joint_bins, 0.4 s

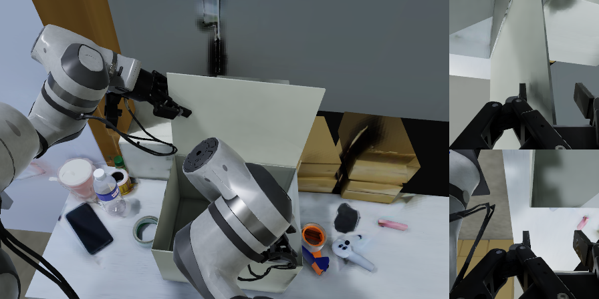R joints 1 -36 38 -140 -6 89 127, 257 -178 339, -7 -56 -83, 99 -11 -1, 50. L joints -45 -1 37 -112 -55 119 96, 588 63 423, 16 -76 -63, 98 21 -1, 56. Camera 0 -2 996, 61 -5 -79, -2 -100 4

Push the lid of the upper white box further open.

127 110 109 124 118 121 107 145 136 138 131 152 128 122 111 160
